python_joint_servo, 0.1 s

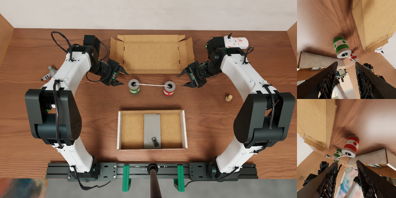R joints 3 114 86 -58 -38 58, 385 -129 121, 4 62 -79, -79 -46 -40, 45. L joints -3 115 87 -58 40 -59, 391 131 120, 5 -63 -77, 82 -42 39, 45. Camera 65 30 790, 32 -1 -95, 0 -100 1
right.servo_j([0.053, 1.984, 1.502, -1.004, -0.665, 1.004])
right.gripper.move(0.045)
left.servo_j([-0.045, 2.000, 1.522, -1.007, 0.705, -1.033])
left.gripper.move(0.045)

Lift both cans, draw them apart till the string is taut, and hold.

right.servo_j([0.090, 1.853, 1.406, -0.891, -0.647, 0.879])
right.gripper.move(0.052)
left.servo_j([-0.065, 1.863, 1.424, -0.895, 0.657, -0.884])
left.gripper.move(0.052)
